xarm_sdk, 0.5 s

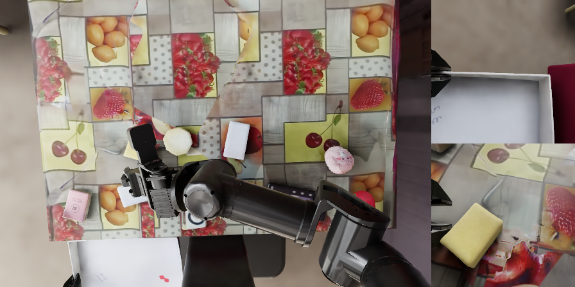R 129 203 22, 1 46 -89, 25 -86 -44, 22. L -205 396 -75, 40 2 -91, 5 -100 0, 3. Camera 296 18 875, -11 -1 -99, 1 -100 1
right.set_servo_cartesian([129.2, 203.3, 22.1, -153.5, -6.8, 12.7])
right.set_gripper_position(172)
left.set_servo_cartesian([-205.4, 396.3, -75.4, -179.8, -23.8, 2.6])
left.set_gripper_position(26)

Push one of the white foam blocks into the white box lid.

right.set_servo_cartesian([98.6, 198.3, 26.5, -154.4, -4.5, 8.8])
right.set_gripper_position(164)
left.set_servo_cartesian([-205.3, 396.4, -75.3, -179.8, -23.8, 2.6])
left.set_gripper_position(0)
